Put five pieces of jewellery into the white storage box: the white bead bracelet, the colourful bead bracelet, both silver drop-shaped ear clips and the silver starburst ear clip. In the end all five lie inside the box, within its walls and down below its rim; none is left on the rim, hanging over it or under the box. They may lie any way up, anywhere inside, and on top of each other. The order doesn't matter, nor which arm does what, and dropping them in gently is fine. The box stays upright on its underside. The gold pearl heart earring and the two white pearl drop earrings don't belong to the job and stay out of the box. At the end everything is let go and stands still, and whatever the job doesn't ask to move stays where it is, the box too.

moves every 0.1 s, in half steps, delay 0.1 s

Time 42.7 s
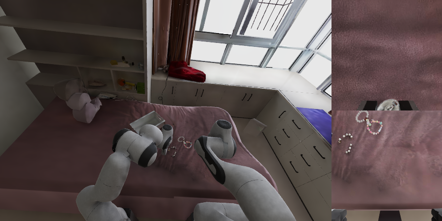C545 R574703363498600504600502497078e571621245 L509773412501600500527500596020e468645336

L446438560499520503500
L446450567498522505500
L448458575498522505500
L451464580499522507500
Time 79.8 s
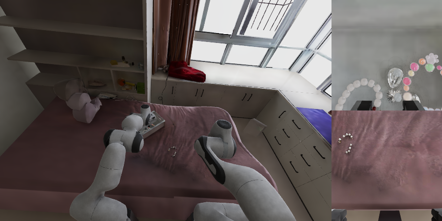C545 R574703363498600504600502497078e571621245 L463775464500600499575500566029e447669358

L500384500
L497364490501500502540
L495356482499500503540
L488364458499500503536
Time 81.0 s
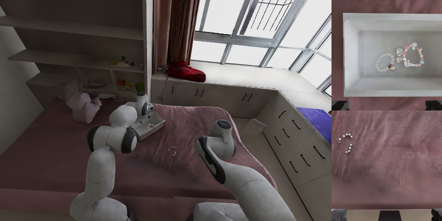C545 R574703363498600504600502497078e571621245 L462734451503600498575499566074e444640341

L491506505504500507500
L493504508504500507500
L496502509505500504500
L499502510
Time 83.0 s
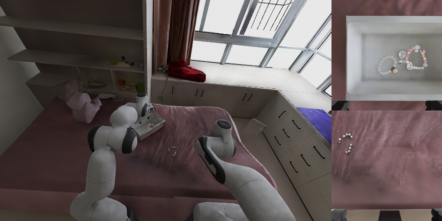C545 R574703363498600504600502497078e571621245 L460735451500600500575500566074e445640341

hold
hold
hold
hold
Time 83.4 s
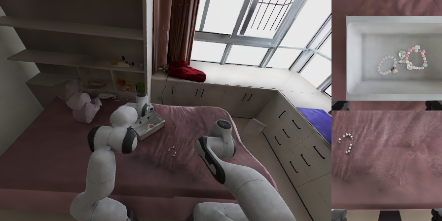C545 R574703363498600504600502497078e571621245 L460735451500600500575500566074e445640341

done
